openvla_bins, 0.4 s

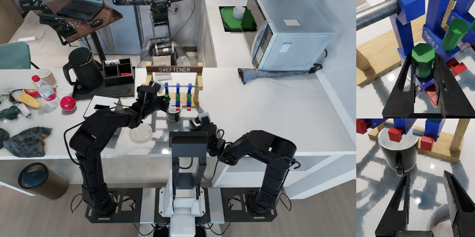R 76 9 896, -33 -58 74, 94 -28 20, 34. L -54 -93 918, 49 -37 79, 84 44 -31, 18. Camera 904, 1 -55 -84

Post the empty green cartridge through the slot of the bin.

128 128 128 128 128 128 86 128 126 125 130 130 127 0
